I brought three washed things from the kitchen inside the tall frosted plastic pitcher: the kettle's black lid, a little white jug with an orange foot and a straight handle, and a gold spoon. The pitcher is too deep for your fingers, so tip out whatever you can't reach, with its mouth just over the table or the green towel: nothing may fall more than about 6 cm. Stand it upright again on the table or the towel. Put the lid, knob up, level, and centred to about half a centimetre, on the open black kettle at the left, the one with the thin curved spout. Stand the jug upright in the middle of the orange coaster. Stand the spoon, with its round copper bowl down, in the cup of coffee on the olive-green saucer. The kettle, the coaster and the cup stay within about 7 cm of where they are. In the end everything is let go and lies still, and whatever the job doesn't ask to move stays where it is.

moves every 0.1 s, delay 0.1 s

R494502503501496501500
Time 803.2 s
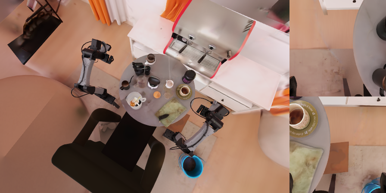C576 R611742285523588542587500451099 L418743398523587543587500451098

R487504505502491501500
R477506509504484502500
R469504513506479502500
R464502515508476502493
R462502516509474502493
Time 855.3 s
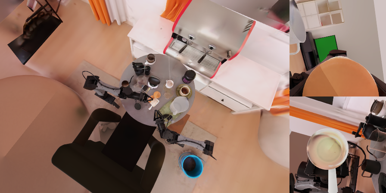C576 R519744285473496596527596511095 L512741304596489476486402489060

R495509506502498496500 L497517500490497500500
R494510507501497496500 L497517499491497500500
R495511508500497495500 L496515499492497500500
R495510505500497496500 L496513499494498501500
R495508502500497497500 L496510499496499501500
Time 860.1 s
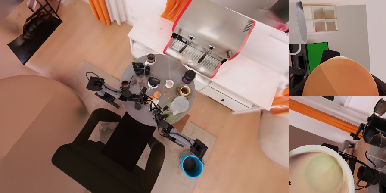C576 R513750303470495595534593515095 L512747305597482484482402503060

R498486502502500503500
R498486502502500503500
R498486502502500503500
R498486502502500503500
R499488502501500503500
R499492501
R500496500
hold
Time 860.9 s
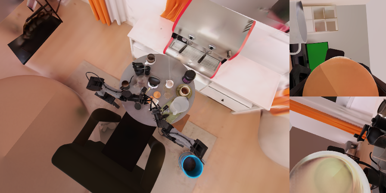C576 R512747304470493595532593517095 L512747305597482484482402503060

hold
hold
R501497500500500500495
R502493501500500501495
R502493501500500501490
R501493500501500502490
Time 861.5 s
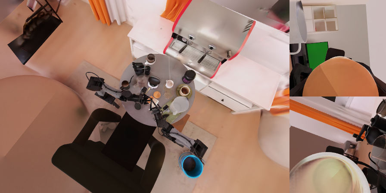C576 R512747304471494595533593516089 L512747304597482484482402503060

R501496499501500502490
R501497499500500501490
R501497499500500501490
R501497499501500501490
R501497499501500502490
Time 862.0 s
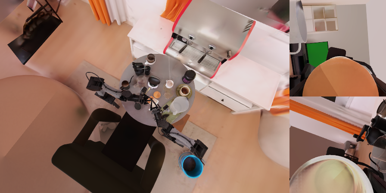C576 R512746304471494595533593516070 L512747304597482483482402503060

R501497499501500501490
R502498499500500501490
R502500499500501501490
R502500499500501501495
R502500499500501501495
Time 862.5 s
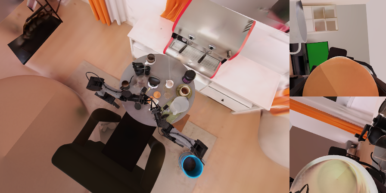C576 R512745304470493595532593517061 L512747304597482483482402503060

R502500499500501501495
R503500499500501501505
R502500499
R502500499
R502500499
R502500499
R502500499
R502500499
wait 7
L500500500500500500539
L500500501500500500539
L499505501500500501520
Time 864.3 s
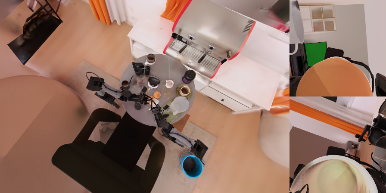C576 R512745304470493595531593517061 L512745304597480483481402503077

L498512501501500503500
L499512501501500504500
R500502500 L499513501501500504500
R500502500 L499513501501500504500
R500502500 L499513501501500504500
R499502500 L499513501501500504500
R499502499 L499513501501500504500
R499502499 L499513501501500504500
R500502500 L499513501501500504500
R500502500 L498511501501500503500
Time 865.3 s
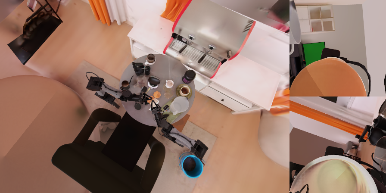C576 R513745304471492595530594517061 L512744304596479484479402504097

R500502500 L498510501
R499502500 L498509501
R499502500 L498509501
R499502500 L498509501
R499502500 L498509501
R499502500 L498509501
R499502499 L498508501
R499502500 L499506501
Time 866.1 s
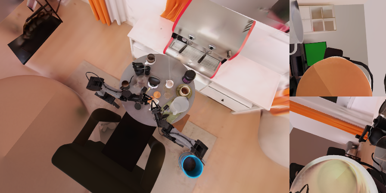C576 R513745304471492595530594517061 L512745304597480483481402503097

L499505501
L499505501
L499505501
L499505501
L499503500
L500502500
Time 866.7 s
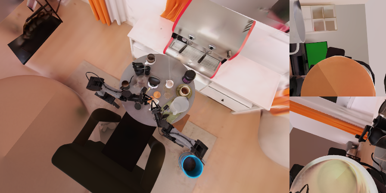C576 R513745304471493595531594517061 L512746304597481483481402503097

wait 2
L492502502
L484504503
L473503501
L468501498
R501499502496501497500 L463500492
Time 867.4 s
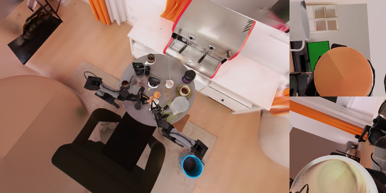C576 R513745304471493595531594517061 L507748305597483483483401503097

R501496504493502494500 L462500489
R501488504495502497500 L473500493
R503469507496503501500 L478500493500496500500
R505468510492505499500 L478503491500495501500
R507471512489507497500 L480504491501496501500
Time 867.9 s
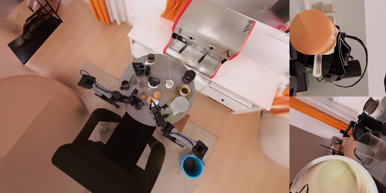C576 R512751305472511595547588504061 L491747299596481479481402505097

R507472514488508497500 L486503497501495500500
R507481515487509495500 L495504502502495501500
R506488516486509495500 L499504502502496501500
R506492516487509494500 L500502503501496501500
R506495517487509494500 L500503502501497501500
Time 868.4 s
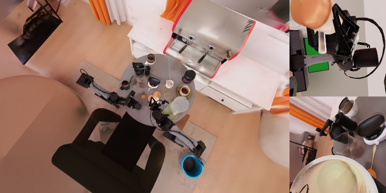C576 R514751310484538591563575480061 L487747296596481481481402505097

R505499517487509494500 L500503501501497501500
R505502517487509494500 L501503501
R503505516486509493500 L501503501
R503508516486508493500 L501503501
R502511517486508493500 L501503501
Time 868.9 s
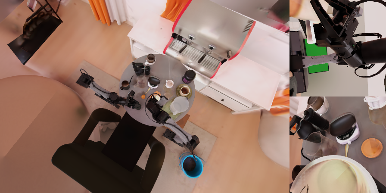C576 R517758314502562579573553457061 L487747297596481482481402505097

R503514517486509492500 L501503501
R503519517486509491500 L501503500
R503523517487509491500 L501503500
R503527516487508491500 L501503500
R503525515489508493500 L501503500
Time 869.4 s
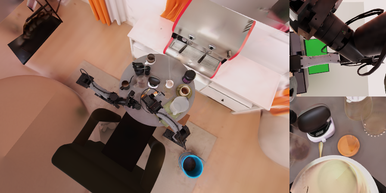C576 R518771319522577560576524440061 L487747297597481482481402505097

R503520513492507494500 L501503500
R503515511495506496500 L501503500
R502510510496506497500 L501503500
R503507509497505497500 L501503500
R502505509498505498500 L501502500
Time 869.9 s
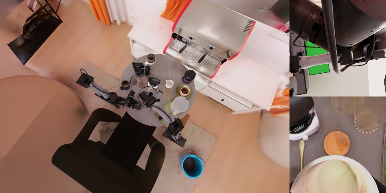C576 R519782322533582547575508434061 L486748297597481483481402504097

R503503507499504498500 L501502499
R502500507500504499500 L501502499
R503500507500504498500 L501502499
R503501507500504498500 L501502499
R503502507500504498500 L501502499
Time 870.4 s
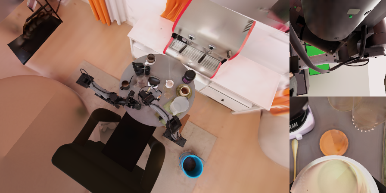C576 R519786323536583543574503433061 L486748297597481483481402504097

R503501506500504498500 L501502499
R503497506501504499500 L501502500
R503495506502504500500 L501502500
R503493506502503500500 L501502500
R502493506502503500500 L501502500
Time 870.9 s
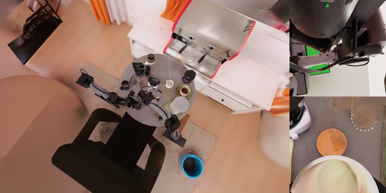C576 R519788323538583541574499432061 L486748297597481483481402504097

R502493506502503500500 L501502500
R502494505502503500500 L501502500
R502494505502503500500
R503495505502503500500
R503495505502503500500
R503495504502503500500
R503495504501503499500
R503495504501503499500
R502494505502503500500
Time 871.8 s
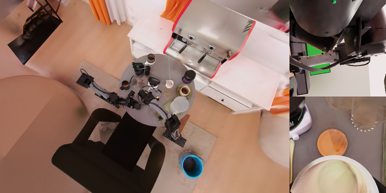C576 R519788323538583541574500432061 L487748297597481483482402504097

R502494505502503500500
R502494505502503500500
R502494505502503500500
R502494505502503500500
R502494505502503500500
R502495504502503500500
R503497503
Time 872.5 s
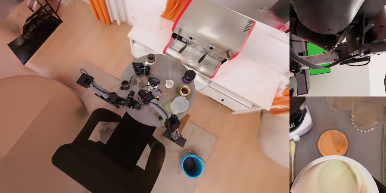C576 R519788324538583541573500432061 L487748297597482483482402504097

R502498502
R502499501
R502499501
R502499501
R502499501
R505504506
R508509511
R513518516
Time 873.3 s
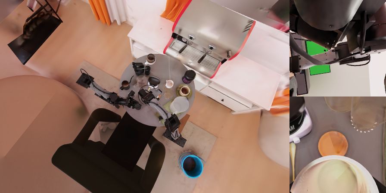C576 R520787325538583540571501430061 L487748297597482483482402504097

R516525519
R519531516497497496500
R518532512496497495500
R514527507495496496500
R510524504496497496500
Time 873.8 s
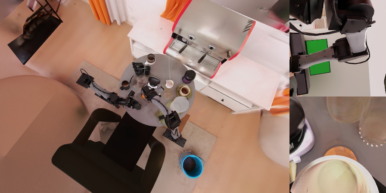C576 R525795334538582542570505428061 L487748297597482483482402504097

R508522502496497497500
R507522501496497497500
R507520499496497498500
R505516497496497498500
R504515496496498498500
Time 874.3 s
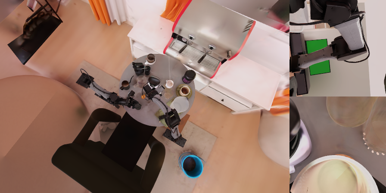C576 R528800338539582542570503429061 L487748297597482483482402504097

R502517496497498498500
R502519496497498499500
R503517495497498498500
R504515494496498498500
R503514494497498499500
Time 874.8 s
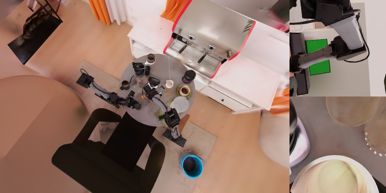C576 R528803338539582542571503429061 L487748297597482483482402504097

R503513495497498499500
R503511494497498499500
R502510494497498499500
R502510494497498499500
R502509494497498499500
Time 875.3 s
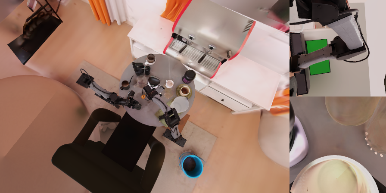C576 R528804338539582542571503429061 L487748297597482483482402504097

R502509494497498499500
R502509494497499499500
R502509494497499499500
R502509495497499499500
R502509495497498499500
R502508495497498499500
R502508494497498499500
R502508495497499499500
R501508494497499499500
R502508495497499499500
R502508495497498499500
R501508495497498499500
R502508495497499499500
R502508495497499499500
R501508495497499499500
R501508495497498499500
R501507495497498499500
R501507495497498499500
R501507495497499499500
R501507495497499499500
R502508492496498499500
R502509490495497498500
R503509490495497498500
R502509490495497499500
R502509490495498499500
R502507493497499499500
